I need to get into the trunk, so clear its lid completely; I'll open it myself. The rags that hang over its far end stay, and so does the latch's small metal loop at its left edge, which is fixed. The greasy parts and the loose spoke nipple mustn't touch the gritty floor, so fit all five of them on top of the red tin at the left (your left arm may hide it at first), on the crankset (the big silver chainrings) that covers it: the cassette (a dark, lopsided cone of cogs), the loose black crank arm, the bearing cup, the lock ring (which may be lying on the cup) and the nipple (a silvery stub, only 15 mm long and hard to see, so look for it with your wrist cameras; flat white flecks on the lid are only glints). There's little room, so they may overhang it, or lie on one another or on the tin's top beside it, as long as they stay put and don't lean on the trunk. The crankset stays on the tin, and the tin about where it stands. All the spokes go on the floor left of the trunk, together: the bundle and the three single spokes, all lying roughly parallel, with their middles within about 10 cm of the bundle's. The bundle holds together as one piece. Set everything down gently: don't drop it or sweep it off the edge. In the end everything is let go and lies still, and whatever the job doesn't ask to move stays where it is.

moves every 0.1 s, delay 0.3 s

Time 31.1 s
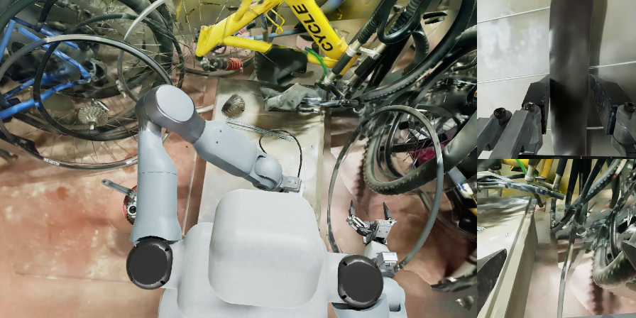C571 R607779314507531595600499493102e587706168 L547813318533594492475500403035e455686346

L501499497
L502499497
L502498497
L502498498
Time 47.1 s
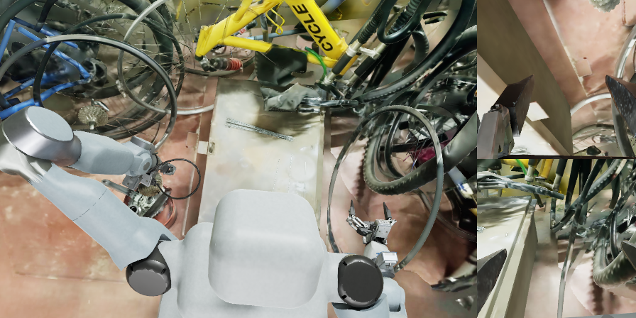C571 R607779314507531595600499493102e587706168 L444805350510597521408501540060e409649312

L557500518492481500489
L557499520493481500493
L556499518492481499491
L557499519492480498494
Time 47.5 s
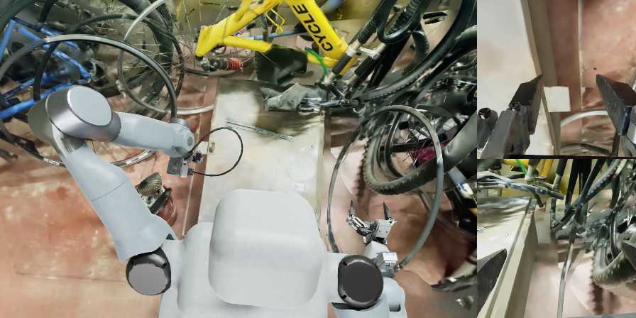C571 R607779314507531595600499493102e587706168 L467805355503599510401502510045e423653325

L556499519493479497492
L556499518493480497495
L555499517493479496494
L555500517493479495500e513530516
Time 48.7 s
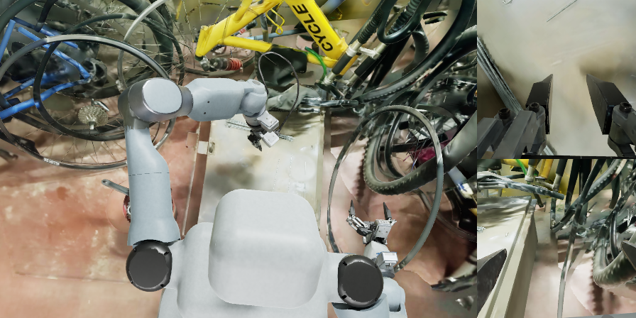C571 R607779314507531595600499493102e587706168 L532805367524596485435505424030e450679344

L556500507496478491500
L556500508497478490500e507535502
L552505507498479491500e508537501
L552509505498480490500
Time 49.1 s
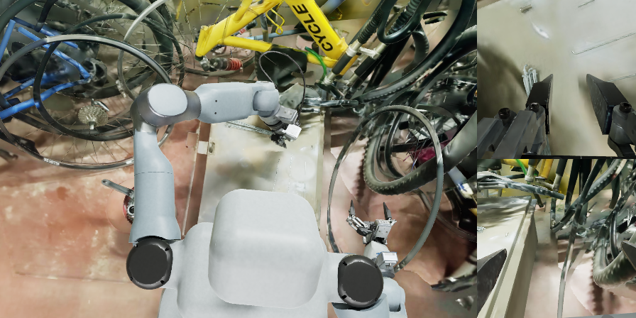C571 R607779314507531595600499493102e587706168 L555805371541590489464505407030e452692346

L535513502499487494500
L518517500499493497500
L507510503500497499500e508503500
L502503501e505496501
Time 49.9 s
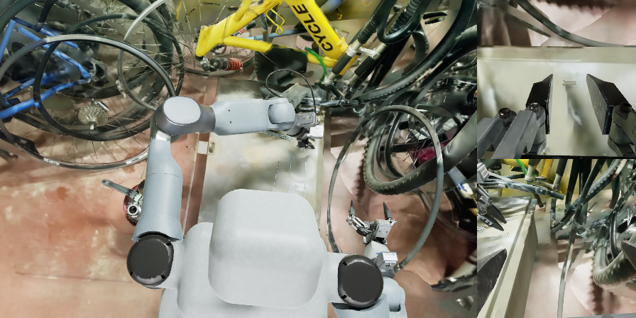C571 R607779314507531595600499493102e587706168 L575811373554584501493505400030e459706346

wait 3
L500505500500498500500
L500511498500497500500
L500516495
L500517495499499500500
L500513498e507499500
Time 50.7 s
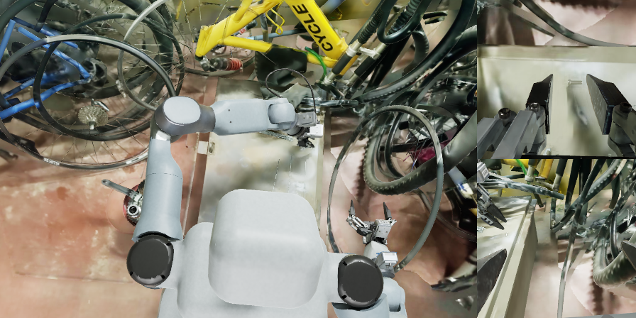C571 R607779314507531595600499493102e587706168 L575812374554584503495507400030e459707346

L501510498e508496500
L500505500
hold
hold
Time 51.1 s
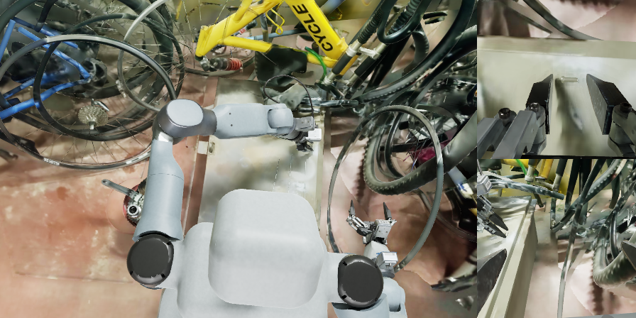C571 R607779314507531595600499493102e587706168 L575817372554584503496505400030e460709346

hold
L499502500500500500476
L499502500500500500476
L499502500500500500484
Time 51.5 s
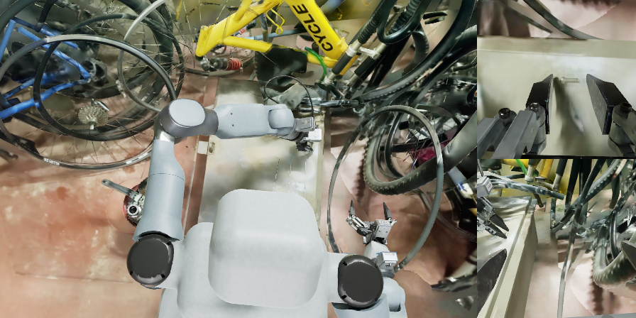C571 R607779314507531595600499493102e587706168 L575817373554584503496506400030e461708346

L500501499500500500494
L500497499500500500494
L500494499500500500494
L500486499
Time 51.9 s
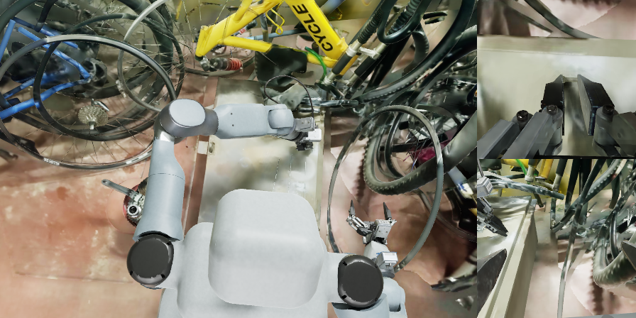C571 R607779314507531595600499493102e587706168 L575818373554584503496506400014e461708346

L501478500e498481502
L503479500e499482502
L502485500
L501493498
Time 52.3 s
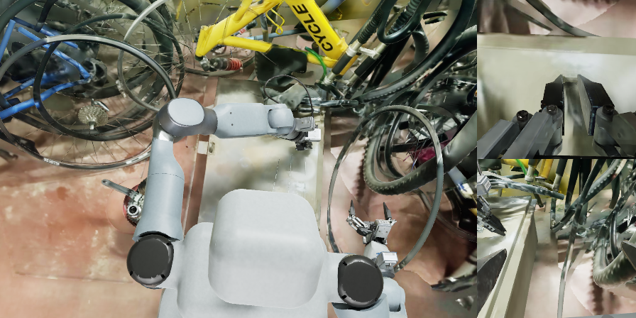C571 R607779314507531595600499493102e587706168 L575814373554584503497505400014e460706346

L501496499
L501498499
L501498499
L501498499
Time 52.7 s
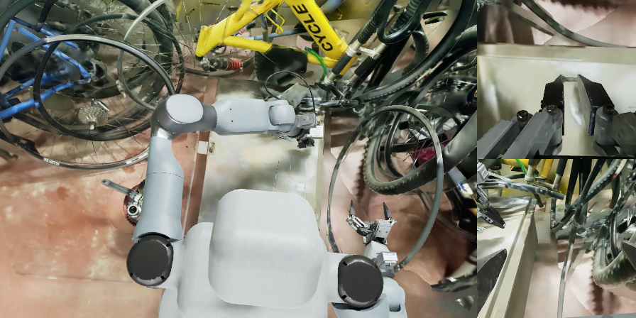C571 R607779314507531595600499493102e587706168 L575811373554584503496506400014e459702347

L501498500
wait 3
L491499499500498501490
L482499498500496501490
L463500496500493503490
L449500492499491505490
L441500490499491506490e462478495
L440500488499490506490e465473493
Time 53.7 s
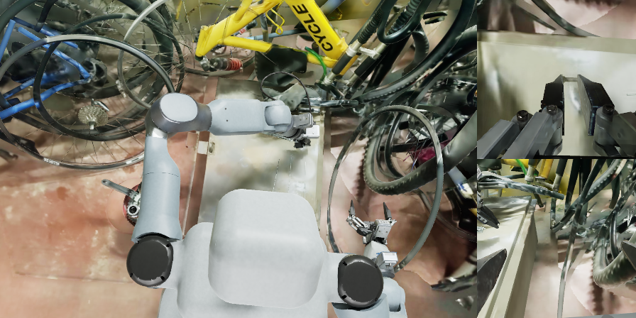C571 R607779314507531595600499493102e587706168 L567811373551585507503506400014e453700346

L437501488500490507490
L436502487499490507490
L437502486498490506490e469475488
L437502486498490506490e475470487
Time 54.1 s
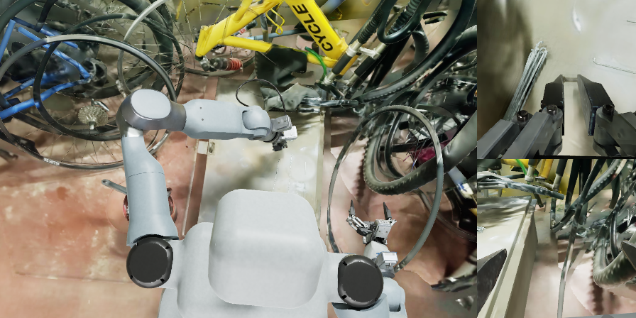C571 R607779314507531595600499493102e587706168 L542810371542590514518506402014e438692344

L436502487499490507490
L436502486498490507490
L437502483497490506490e475476482
L437502483498489506490e480472482
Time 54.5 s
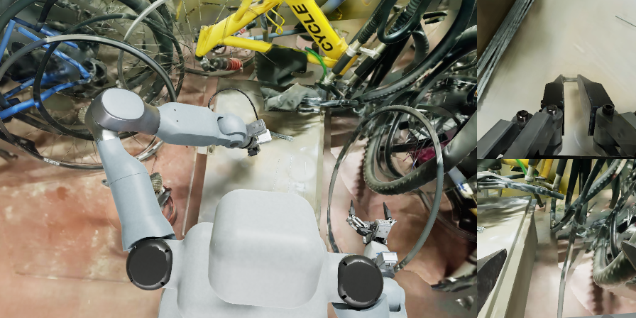C571 R607779314507531595600499493102e587706168 L516810367532593518533506406014e424683338

L435502483498489507490
L436503481497489506490
L437503480497490505490e478481477
L438503478496490505490e483477477
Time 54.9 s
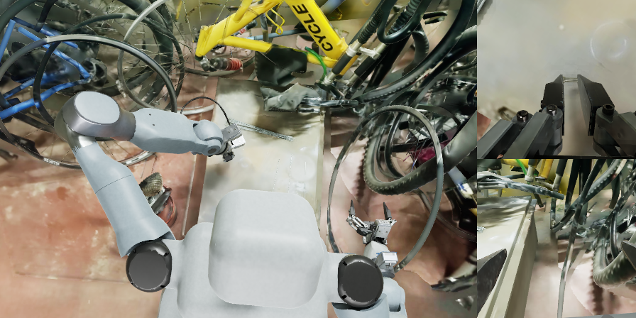C571 R607779314507531595600499493102e587706168 L491811361521596519547507412014e413675331

L437503477496489506490
L437504476496489505490
L439504473496489505490e482484474
L440504472496489505490e489480477
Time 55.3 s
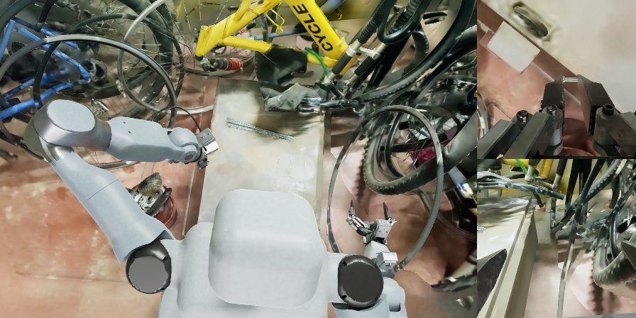C571 R607779314507531595600499493102e587706168 L466812354512598517560507420014e403669321

L440503469496490505490
L440504468496490504490
L443505464496490504490e491485476
L444505463496490504490e499482483
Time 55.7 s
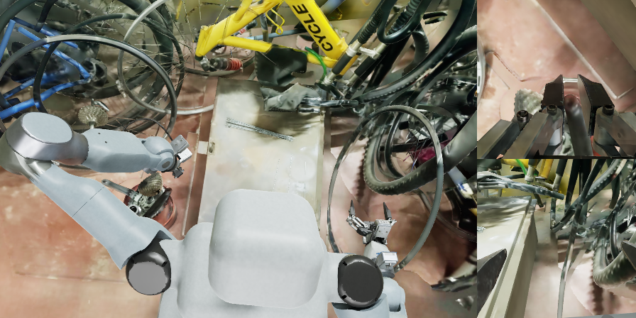C571 R607779314507531595600499493102e587706168 L442813343503599513571507429014e396663310

L449510463496492504490
L454515466496493503490
L469534475497494502490
L479550487499496502490
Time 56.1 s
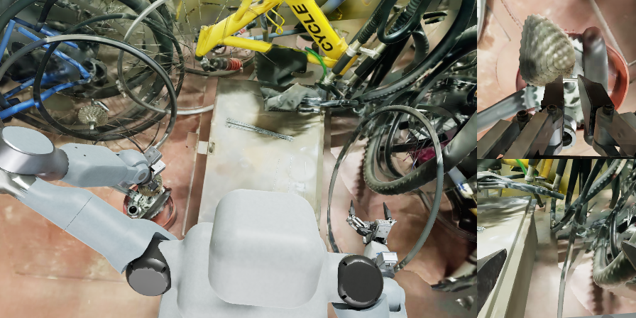C571 R607779314507531595600499493102e587706168 L420816330497600508579507439014e391662302

L490545492
L495532498
L498520502
L498515501
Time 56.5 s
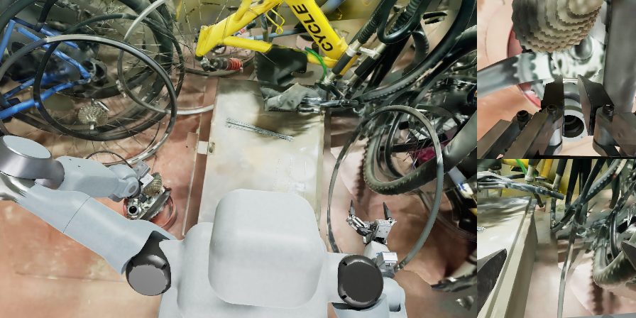C571 R607779314507531595600499493102e587706168 L412832322495600504582506443014e386671302

L497508501500500500514
L497503502500500501509
L498501502500500501506e503499504
hold
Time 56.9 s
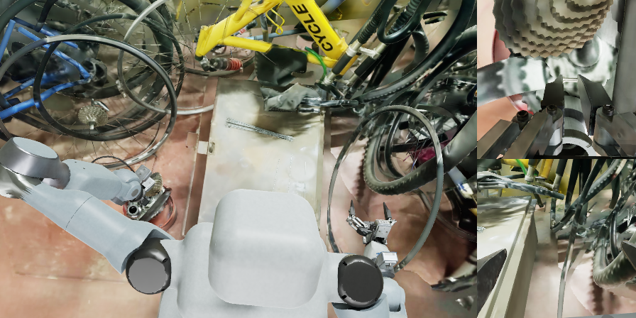C571 R607779314507531595600499493102e587706168 L412838322495600504582506443015e386678304

hold
L498500500
hold
hold
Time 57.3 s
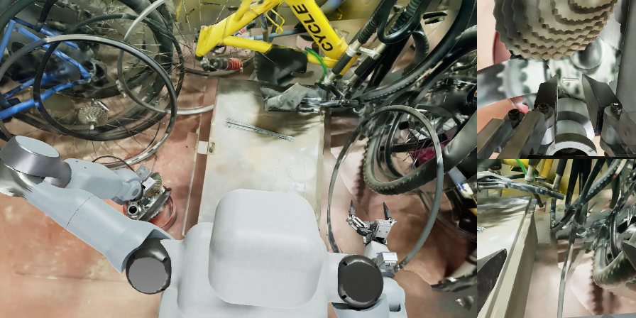C571 R607779314507531595600499493102e587706168 L412838322495600504582507443022e386677305

L499491500
L499482500
L502462500
L502446499
L508441506501504499500
L512443510500508499500
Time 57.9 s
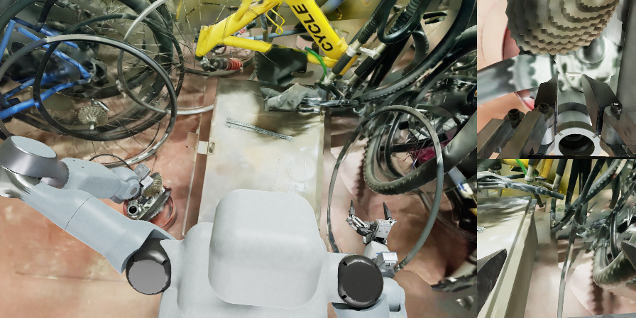C571 R607779314507531595600499493102e587706168 L411830322494600504582507443022e388670302

L523465520500514499500e527465507
L531485529500519499500e525486524
L540497532499522498505
L541499536500523498505
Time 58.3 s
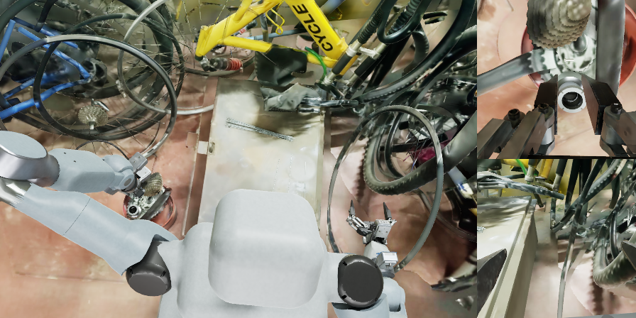C571 R607779314507531595600499493102e587706168 L415810327495600505575507435022e395653300

L544500537502523498505
L545500536502523498500e531501532
L548499534502522496500e531501529
L547499535503521496500
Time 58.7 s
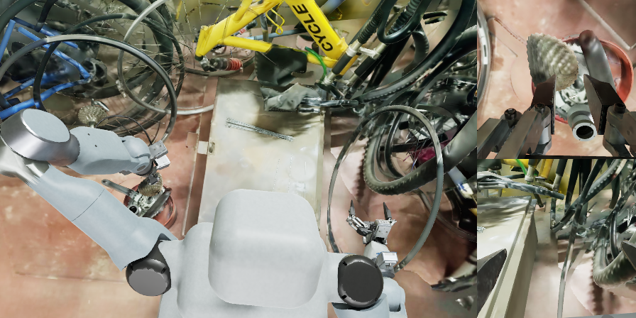C571 R607779314507531595600499493102e587706168 L432809340500600506551505414026e405651311

L547499533504520495500
L549499533504519495500
L550499532504518494505
L552499532505518492505
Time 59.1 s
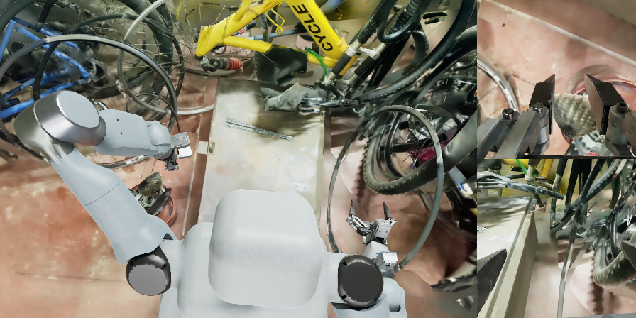C571 R607779314507531595600499493102e587706168 L451808354508599508522506403027e416652321

L552498530505516491500
L552498529504515491500
L553498528504514489500
L554498528504513488500
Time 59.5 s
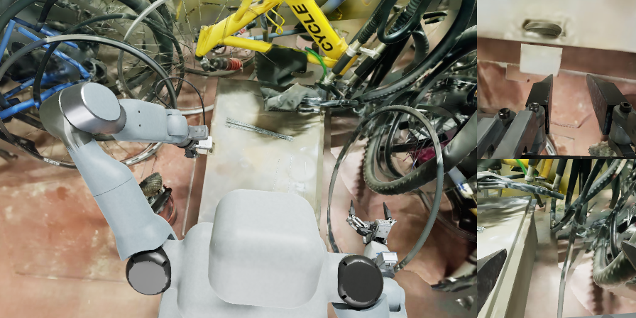C571 R607779314507531595600499493102e587706168 L472808366521597511498512401031e424656328

L554499528504510489500
L556499530504509489500
L555502532502506492500e519527518
L552505535501503496500e524528518
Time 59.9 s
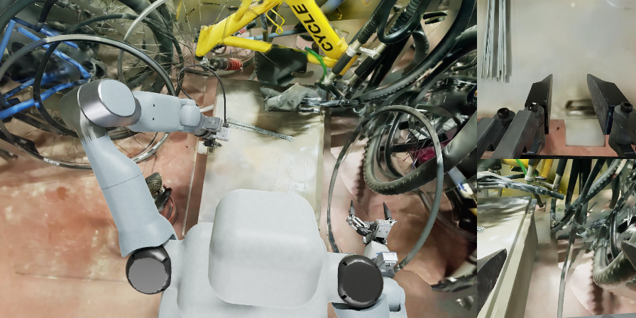C571 R607779314507531595600499493102e587706168 L494807376538592510482518403031e430663334

L541503529
L527502520
L510501510
L503500504
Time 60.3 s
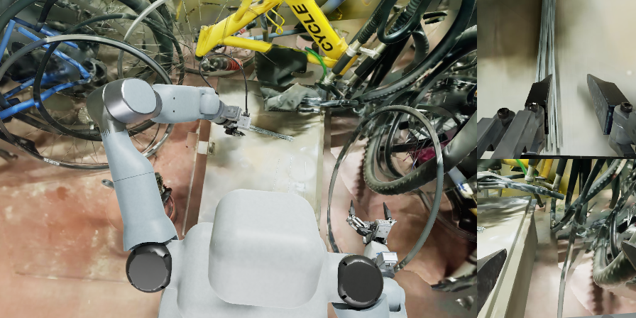C571 R607779314507531595600499493102e587706168 L515808387546588509477522405031e437671340

hold
hold
hold
hold
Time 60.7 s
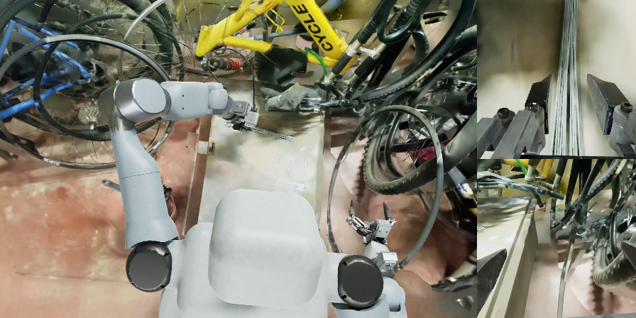C571 R607779314507531595600499493102e587706168 L517809390546588510477522405031e441674342

L504507500
L508515501
L510519501500501500500
L510518503e502522506
L507512503e496519503
L505508502
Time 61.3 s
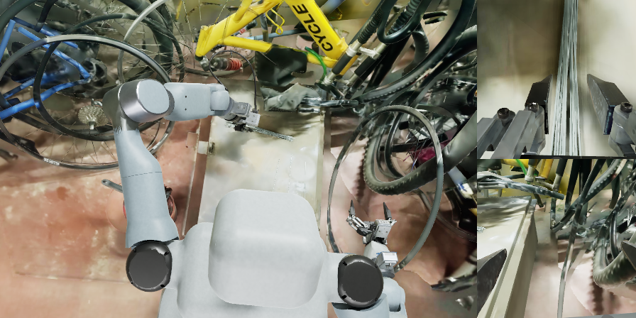C571 R607779314507531595600499493102e587706168 L519813390546589509477521405031e442677343

L502503502
hold
hold
hold
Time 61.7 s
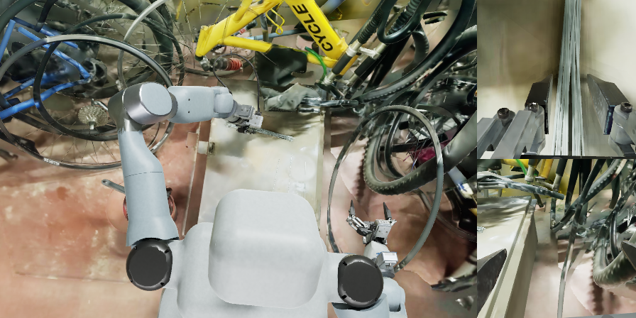C571 R607779314507531595600499493102e587706168 L521817391546588509477522405031e442682344

L500501499500501500491
L500502499500501500491
L500502500500500500470
L500501500500500500475
L500501500500500500483e492507499
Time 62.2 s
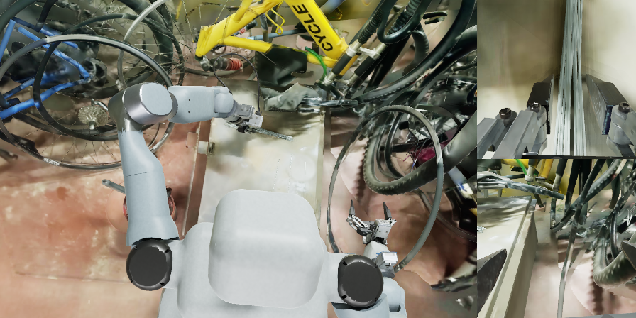C571 R607779314507531595600499493102e587706168 L521817391546588509476522405025e442683344

L500501500500500500483e490508499
L499496499499500499483
L497492497
L495485497
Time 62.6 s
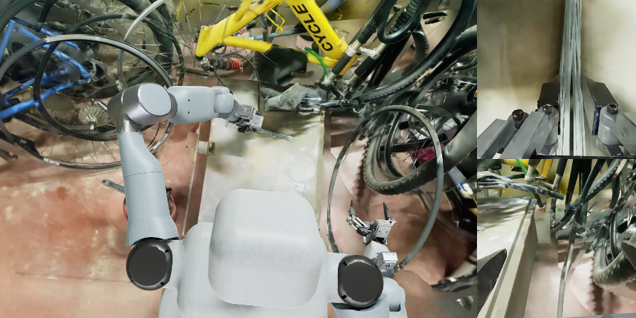C571 R607779314507531595600499493102e587706168 L522817391546588509476522405018e441683344

L495479497
L495482497
L497487498
L498493498
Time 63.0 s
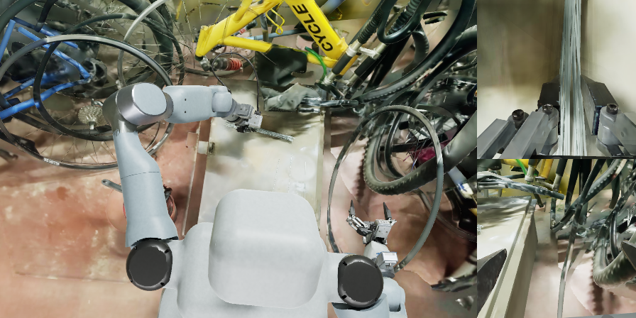C571 R607779314507531595600499493102e587706168 L520813390546588508476521405018e439681343

L499496500e492502498
L499498501e493503499
L501498501
L502498500
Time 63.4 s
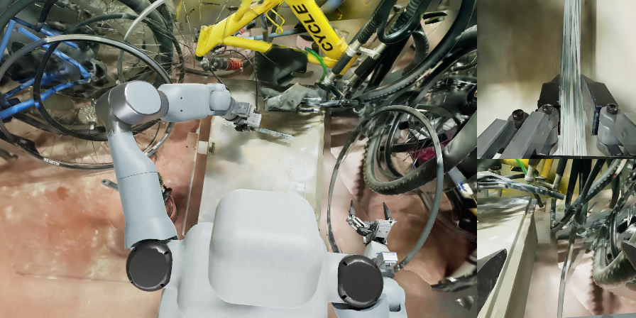C571 R607779314507531595600499493102e587706168 L519810389546588508476521405018e437679342

L502498500
hold
hold
hold
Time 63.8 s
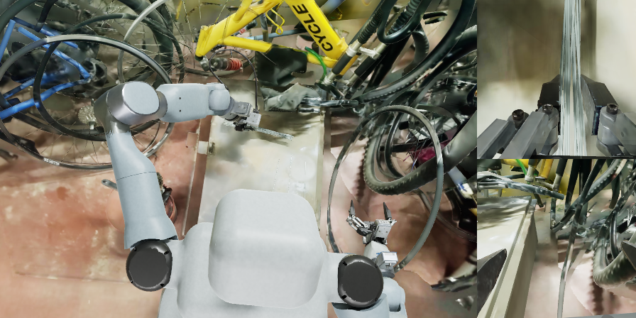C571 R607779314507531595600499493102e587706168 L519810389546588508476521405018e436679342

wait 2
L494494497500499500490
L488488493
L471483484500495500490
L457482476500492501490
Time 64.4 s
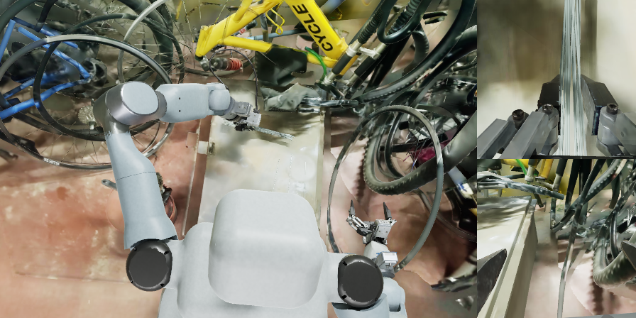C571 R607779314507531595600499493102e587706168 L519809388546588508476521405018e433678340

L447485467498491501490
L448486464498491500490
L445488466498490500490
L446489466498491500490
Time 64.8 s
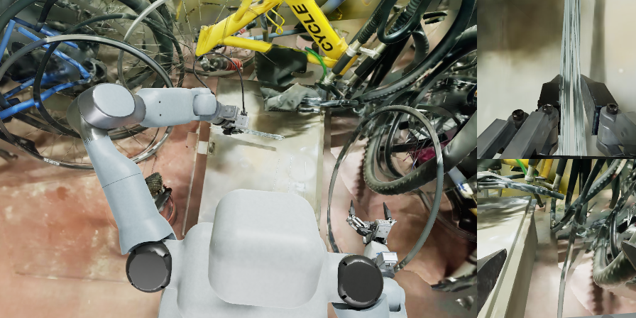C571 R607779314507531595600499493102e587706168 L503802380545588512486521403018e419671332

L445490467499490500490
L445491468499489500490
L445494468499488500490
L445496470499488500490
